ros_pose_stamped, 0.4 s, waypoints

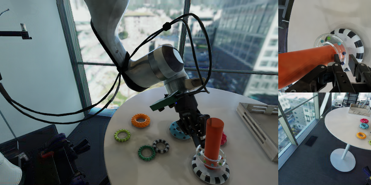R 550 -309 77, -12 -66 -74, 12 73 -67, 21. Camera 203 -437 432, 54 70 -47, 79 -61 0
pose: {position: {x: 0.5499, y: -0.3093, z: 0.0773}, orientation: {x: -0.080, y: -0.930, z: 0.358, w: 0.035}}
gripper: {position: 0.0211}

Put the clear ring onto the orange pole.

pose: {position: {x: 0.5599, y: -0.3199, z: 0.0542}, orientation: {x: -0.075, y: -0.927, z: 0.366, w: 0.026}}
gripper: {position: 0.0003}
